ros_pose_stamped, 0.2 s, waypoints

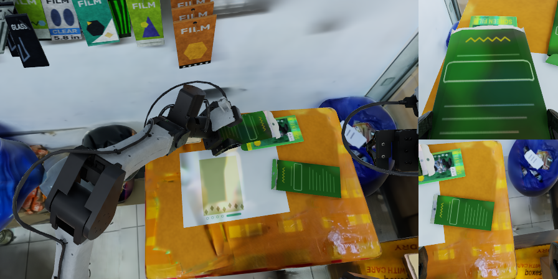R 267 -351 317, 45 0 -89, 1 -100 1, 98. L 425 -64 77, 20 -80 -57, -97 -24 -1, 87. Camera 47 5 843, 41 0 -91, -1 -100 0
right_pose: {position: {x: 0.2675, y: -0.3507, z: 0.3165}, orientation: {x: 0.973, y: 0.007, z: 0.233, w: 0.003}}
right_gripper: {position: 0.0977}
left_pose: {position: {x: 0.4251, y: -0.0639, z: 0.0769}, orientation: {x: 0.698, y: -0.545, z: 0.368, w: 0.283}}
left_gripper: {position: 0.0875}

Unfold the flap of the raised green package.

right_pose: {position: {x: 0.2677, y: -0.3504, z: 0.3166}, orientation: {x: 0.972, y: 0.007, z: 0.233, w: 0.003}}
right_gripper: {position: 0.0979}
left_pose: {position: {x: 0.4309, y: -0.1017, z: 0.0674}, orientation: {x: 0.687, y: -0.548, z: 0.370, w: 0.301}}
left_gripper: {position: 0.0829}
